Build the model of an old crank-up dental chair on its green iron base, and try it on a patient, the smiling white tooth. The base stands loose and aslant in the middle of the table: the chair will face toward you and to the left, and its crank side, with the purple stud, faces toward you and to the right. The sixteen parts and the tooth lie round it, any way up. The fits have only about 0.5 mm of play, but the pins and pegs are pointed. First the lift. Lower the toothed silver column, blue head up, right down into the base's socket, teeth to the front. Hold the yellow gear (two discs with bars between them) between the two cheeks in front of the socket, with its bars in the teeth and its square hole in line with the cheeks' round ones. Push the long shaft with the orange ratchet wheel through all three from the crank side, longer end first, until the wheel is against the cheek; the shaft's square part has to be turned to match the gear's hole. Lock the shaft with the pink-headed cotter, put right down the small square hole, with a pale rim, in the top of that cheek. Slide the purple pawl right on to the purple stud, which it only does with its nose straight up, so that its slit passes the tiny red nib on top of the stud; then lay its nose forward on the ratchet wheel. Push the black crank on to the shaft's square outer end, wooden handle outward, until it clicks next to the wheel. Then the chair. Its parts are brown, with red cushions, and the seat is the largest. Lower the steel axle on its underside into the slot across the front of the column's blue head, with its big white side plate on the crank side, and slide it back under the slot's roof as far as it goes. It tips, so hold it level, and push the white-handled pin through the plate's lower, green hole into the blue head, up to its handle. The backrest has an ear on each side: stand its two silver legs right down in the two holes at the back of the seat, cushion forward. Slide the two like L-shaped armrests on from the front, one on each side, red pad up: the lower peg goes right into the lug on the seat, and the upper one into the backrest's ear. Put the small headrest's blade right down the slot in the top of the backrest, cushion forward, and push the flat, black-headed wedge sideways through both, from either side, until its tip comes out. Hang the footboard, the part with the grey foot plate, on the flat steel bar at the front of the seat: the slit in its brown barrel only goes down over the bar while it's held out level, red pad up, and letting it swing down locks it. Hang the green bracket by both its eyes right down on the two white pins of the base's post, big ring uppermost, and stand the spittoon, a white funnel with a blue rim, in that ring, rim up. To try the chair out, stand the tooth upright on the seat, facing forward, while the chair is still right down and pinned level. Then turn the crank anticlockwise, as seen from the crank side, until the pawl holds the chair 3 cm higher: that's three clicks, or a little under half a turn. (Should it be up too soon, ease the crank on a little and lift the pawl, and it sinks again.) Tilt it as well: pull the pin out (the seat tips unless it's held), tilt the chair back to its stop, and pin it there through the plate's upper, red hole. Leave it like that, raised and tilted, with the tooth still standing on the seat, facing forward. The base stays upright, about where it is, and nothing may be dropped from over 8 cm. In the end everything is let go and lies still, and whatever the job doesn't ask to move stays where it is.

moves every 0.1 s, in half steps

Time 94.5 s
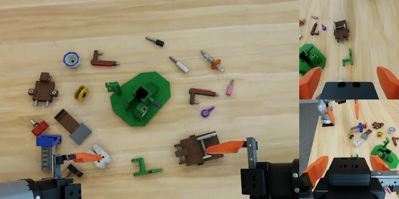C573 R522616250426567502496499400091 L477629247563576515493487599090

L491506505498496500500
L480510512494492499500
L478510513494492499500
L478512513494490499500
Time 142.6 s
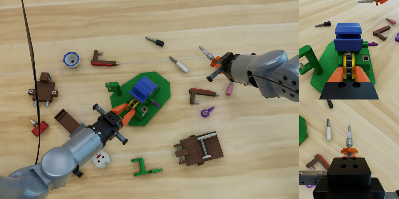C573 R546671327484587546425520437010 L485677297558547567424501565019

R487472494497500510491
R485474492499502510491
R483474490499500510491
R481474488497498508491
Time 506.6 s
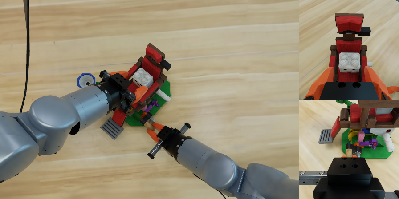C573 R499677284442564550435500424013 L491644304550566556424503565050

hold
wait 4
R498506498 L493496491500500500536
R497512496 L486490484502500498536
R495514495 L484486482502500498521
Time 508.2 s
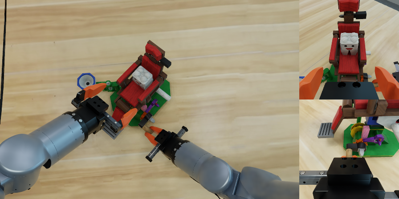C573 R498681283442564550435500424013 L482644293555556562424502565085

R504514502 L482512482507502495500
R504514502 L482512482507500495500
R504512502 L484512482507500495500
R504512502 L486510484507500495500
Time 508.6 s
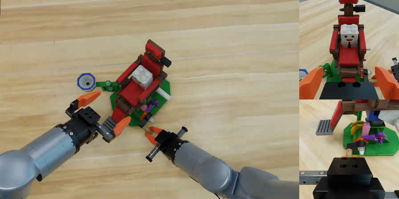C573 R498683283441564550435500424013 L478646290557550565424502566085

R507516505 L491514491505500495500
R509518507 L498518498
R509518509 L500524500502500498500
R509514507 L500516500
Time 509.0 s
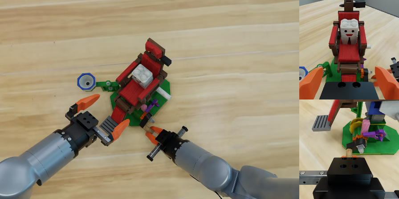C573 R498685284441564550435500424013 L478649289559547566425502566085

R511514509 L498510500
R513514512
R514516514
R513512512
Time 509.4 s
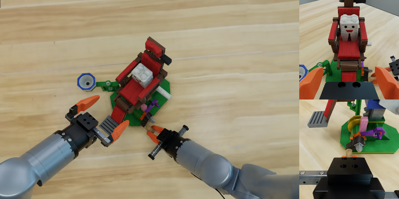C573 R499686285441564550436500423013 L477650289559547566424502566085

R512510514
R514508514
R514508516
R516508516
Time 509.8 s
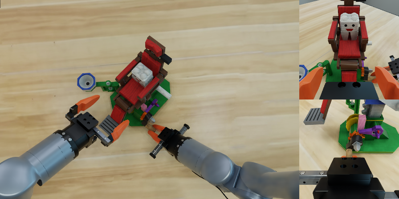C573 R500687285441564549436500423013 L477650289559547566425502566085

R516508516
R516506518
R516504518
R516502518
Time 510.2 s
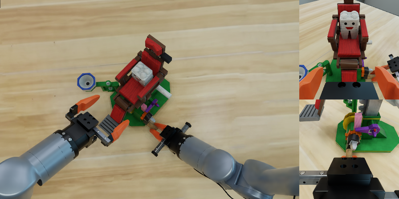C573 R501688287441564549436500423013 L478650289559547566425502566085

R514502516
R509500511
R503500506
R499500504
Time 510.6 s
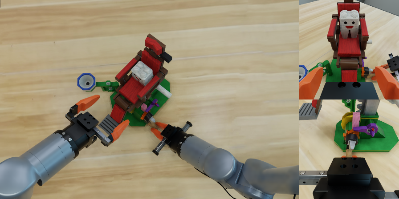C573 R502688287441564549436500423013 L478650289559547566425502566085

R498500504
hold
hold
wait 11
R500500502500500500516
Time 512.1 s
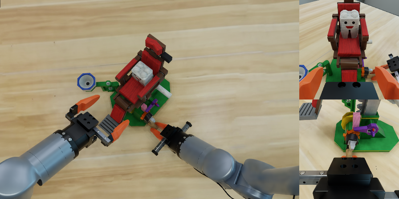C573 R501688287442564550435500424015 L478650289559547566425502566085

R500500502500500500516
R507494495500500500512 L505504507
R516486488 L512508514
R518482486 L512510514
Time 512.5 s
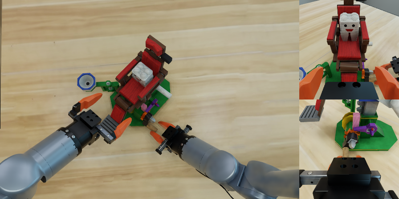C573 R503687286442564549436500424029 L479651291559547566425502566085

R515480490 L511512511
R517478490 L511512511
R519476490 L510512513
R515480492 L507508511
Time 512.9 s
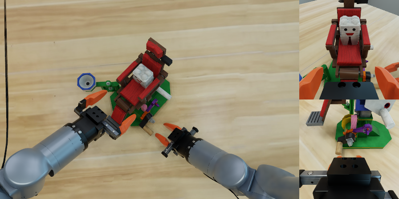C573 R506683284442565550435501424029 L481653293559547566425502566085

R510478497502498502500 L503504504
R510474501504498502500
R511472505
R513472506504500502500
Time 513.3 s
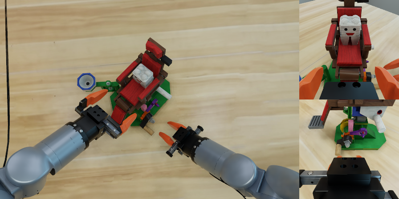C573 R509678285441563551436501424029 L481653294559547566425502566085

R511470507
R511476505501498504500
R509474511
R510476515502500502500
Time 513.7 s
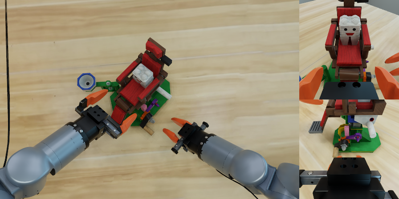C573 R511674286440562551436501423029 L482653293559547566425502566085

R508472517501502504500
R508474515501500504500
R508474517501500504500
R508474517501502504500
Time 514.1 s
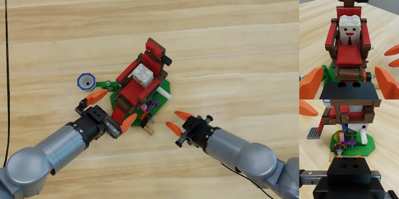C573 R513669290439560552435500424029 L482653293559547566425502566085

R508472517
R505480511501500504500
R502484512
R502488514502498502500
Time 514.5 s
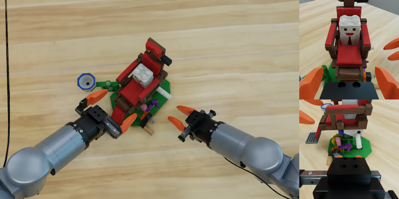C573 R514666292438558552435499424029 L482653293559547566425502566085

R502484516
R502484516501500504500
R500486514
R500488512
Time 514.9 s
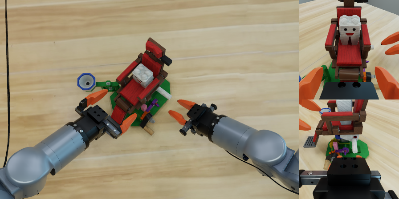C573 R514664296437557552435498424029 L482653293559547566425502566085

R501488510
R501488510502500502500
R501490510
R501490508
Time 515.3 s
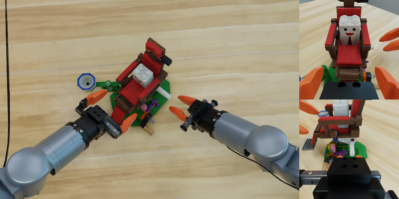C573 R514662298436556553435498424029 L482653293559547566425502566085

R499492506502500502500
R497494506
R497500506
R495502505502498500500
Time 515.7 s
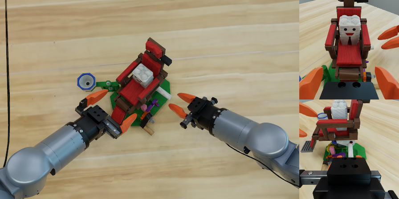C573 R514661299436555553435498424029 L482653293559547566425502566085

R495502507
R495502505
R495500507
R495500507502498500500
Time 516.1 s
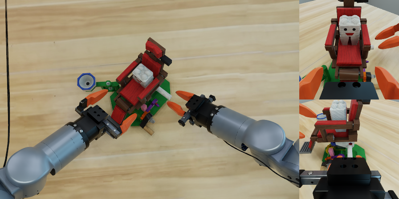C573 R513662301436555553436499424029 L482653293559547566425502566085

R495500507
R495500505
hold
hold
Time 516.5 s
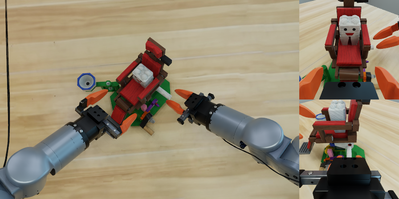C573 R512662302435555553436499423029 L482653293559547566425502566085

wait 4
R502502488498500500500
R501504476496502499500
R501504476
R495508475498500498500
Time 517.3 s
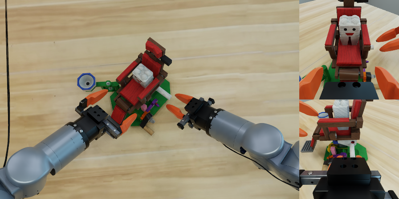C573 R512663299436556553435498424029 L482653293559547566425502566085

R495512475
R492516471496498498500
R494518471
R493516475499500496500
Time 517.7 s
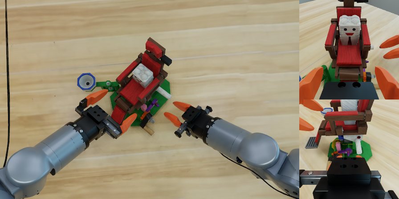C573 R511665294437557553435498424029 L482653293559547566425502566085

R493518475
R489518472499498496500
R491520473
R491520475499498496500
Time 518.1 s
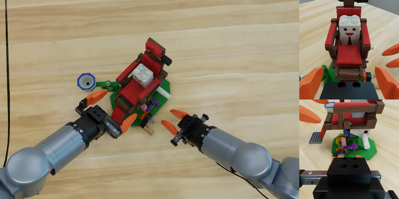C573 R509668289438559552435499424029 L482653293559547566425502566085

R493520475
R493518475499498496500
R493516479
R492516481
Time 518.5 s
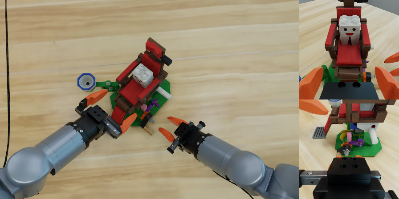C573 R508671286439560551436500423029 L482653293559547566425502566085

R494516483498500498500
R494516483
R494514487498500498500
R494512487
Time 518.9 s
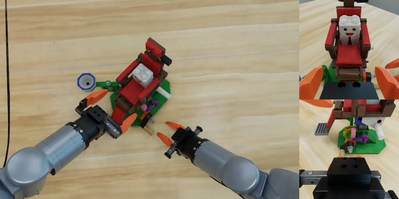C573 R507674283440562551436500424029 L482653293559547566425502566085

R495510489498498498500
R495510489
R495508491
R495508489500500498500
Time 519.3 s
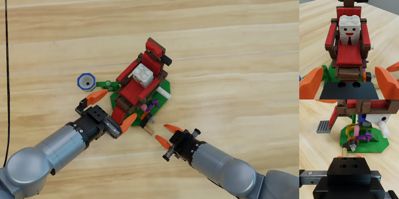C573 R506676282440562550436501423029 L482653293559547566425502566085

R497508490
R497506494
R497506496
R497508496498500498500
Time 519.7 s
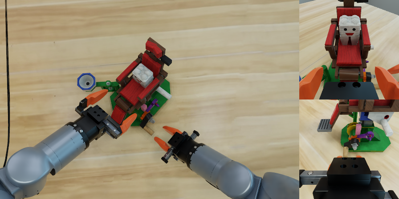C573 R505677281441563550436501423029 L482653293559547566425502566085

R495510495
R493508495498502500500
R495508495
R495508495
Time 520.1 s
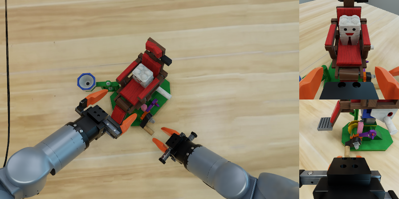C573 R504678280441564550436501424029 L482653293559547566425502566085

R495510495498500498500
R495508495
R498504498
hold
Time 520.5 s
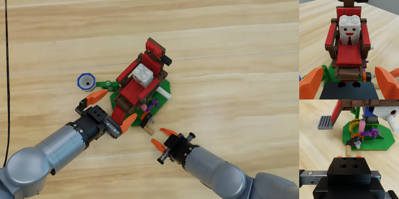C573 R503679280442564550436501424029 L482653293559547566425502566085

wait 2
R496504501
R494508503
R491508505
R493510505
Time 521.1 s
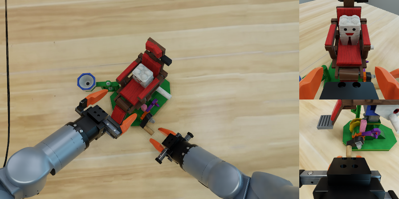C573 R502681280442564550436501424029 L482653293559547566425502566085

R495506505
R495506505
R495506505
R495506505
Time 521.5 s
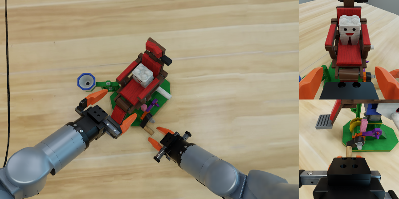C573 R501682281442564550435501424029 L482653293559547566425502566085

R495506505
R495506505
R496504503
R496504503
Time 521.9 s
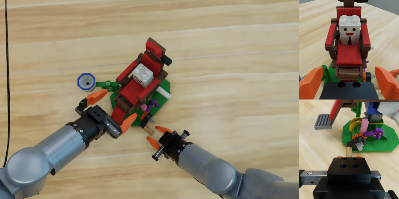C573 R500683282442564550435501424029 L482653293559547566425502566085

R495506505
R495506505
R495506505
R493506505
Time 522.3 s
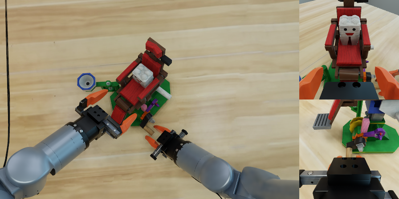C573 R499684283442564550435501424029 L482653293559547566425502566085

R495504505
R499500504500500500471
R500500502500500500471
R500500500500500500486
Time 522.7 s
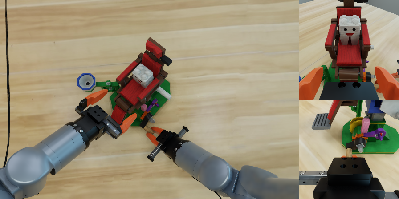C573 R499685283442565550435501424014 L482653293559547566425502566085

R500500500500500500488
R500500500500500500488
R500500500500500500488
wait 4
R503504504
R505510507
R507512509
R511512511
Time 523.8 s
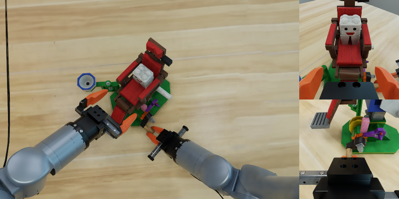C573 R499686284441564549436500423014 L482653293559547566425502566085

R513512512
R512512514
R512510514
R512508514
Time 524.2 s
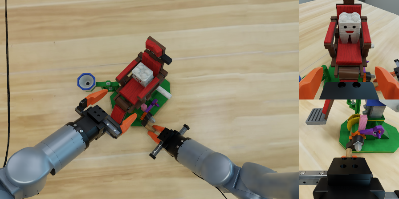C573 R500687285441564549437500423014 L482653293559547566425502566085

R514508514
R514508516
R516506516
R516506516
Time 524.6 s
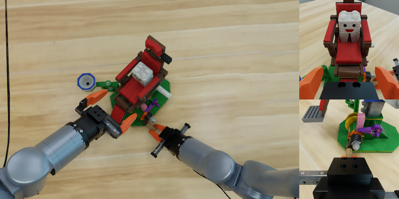C573 R501688286441564549437500422013 L482653293559547566425502566085

R516504518
R516502518
R516500518
R514500518
